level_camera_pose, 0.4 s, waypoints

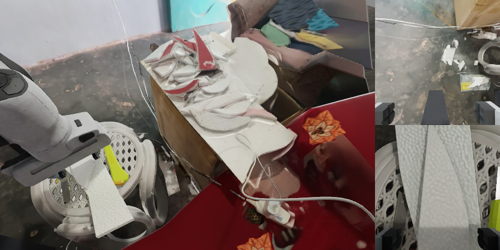R -289 452 233, -5 100 7, 79 0 61, 78. L -588 181 759, -2 100 -2, 43 -1 -90, 78. Camera 492, 0 78 63, 100 0 0
R428613308495600507579500561078 L353545440498600498543499410078

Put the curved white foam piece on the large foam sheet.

R429615309495600507580500560078
